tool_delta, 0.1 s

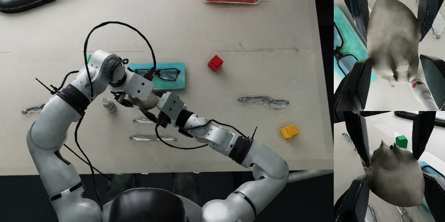R -43 741 166, -84 28 46, 49 2 87, 53. L -74 733 179, 35 92 -19, -47 0 -88, 54. Camera 861, 1 98 18, 100 -1 0

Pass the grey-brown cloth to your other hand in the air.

R505500500502503499483 L501501501500500500476
